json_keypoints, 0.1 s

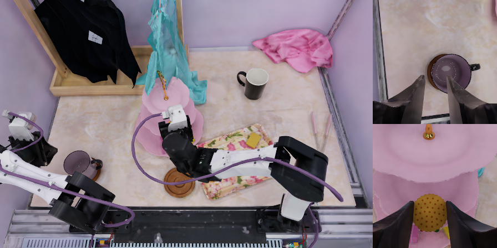R 276 58 167, 95 25 -20, 26 -97 1, 43. L 175 432 206, 79 -13 -60, -11 -99 8, 29. Camera -180 -23 954, 50 4 -86, 1 -100 -5
{"right": {"points": [162.2, 27.6, 190.8, 267.7, 88.3, 166.9, 284.1, 27.4, 167.7]}, "left": {"points": [80.0, 447.9, 277.3, 172.3, 407.4, 207.7, 177.6, 456.4, 203.8]}}

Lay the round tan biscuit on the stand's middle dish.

{"right": {"points": [182.1, 38.6, 176.7, 293.8, 78.3, 155.6, 298.8, 59.0, 155.2]}, "left": {"points": [80.1, 447.8, 277.3, 172.4, 407.1, 207.7, 177.8, 456.4, 203.7]}}
